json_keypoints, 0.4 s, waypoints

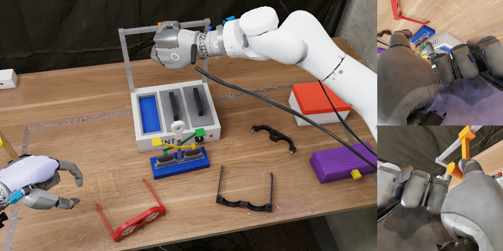R 722 -1 326, 96 4 -26, 3 -100 -5, 18, tips -60 -147 228, -57 -174 229, -30 -142 132, -9 -144 128, 10 -152 121. L 430 262 190, -7 -42 -91, 98 -20 1, 29, tips -56 153 215, -55 192 217, -25 158 120, -4 160 116, 15 165 107. Camera 37 98 885, 59 -13 -79, -22 -98 0
{"right": {"points": [606.3, -6.5, 357.6, 721.3, 17.4, 326.8, 722.5, -20.1, 325.1], "thumb": [-59.7, -147.0, 228.3], "index": [-57.3, -173.5, 229.3], "middle": [-30.1, -142.0, 132.0], "ring": [-9.4, -144.5, 128.3], "little": [9.8, -151.6, 120.6]}, "left": {"points": [438.2, 311.9, 298.7, 454.0, 257.2, 190.2, 405.5, 266.9, 189.5], "thumb": [-55.8, 152.7, 215.3], "index": [-54.5, 191.7, 216.6], "middle": [-24.5, 157.7, 119.7], "ring": [-3.6, 159.6, 116.0], "little": [15.4, 165.4, 107.4]}}

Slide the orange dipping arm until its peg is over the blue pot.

{"right": {"points": [607.5, 41.0, 357.7, 722.8, 56.4, 326.5, 723.4, 36.5, 325.5], "thumb": [-59.6, -147.1, 228.3], "index": [-57.2, -173.2, 229.2]}, "left": {"points": [438.3, 312.0, 298.6, 455.5, 257.1, 190.2, 404.0, 267.3, 189.5], "thumb": [-55.5, 153.5, 215.1], "index": [-54.2, 190.9, 216.4]}}
